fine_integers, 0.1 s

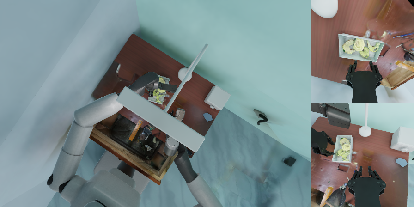R 519 -53 101, 61 19 -77, 31 -95 0, 23. L 564 136 70, 0 -1 -100, -91 -43 0, 50. Camera 450 41 1199, 5 3 -100, 54 -84 0
51853,-5330,10116,-28238,-4454,-10310,2290,56450,13578,7015,26434,-16787,143,5010

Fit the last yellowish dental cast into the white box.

51861,-5339,10130,-28237,-4449,-10320,2187,56252,15993,8421,26454,-16468,341,4892
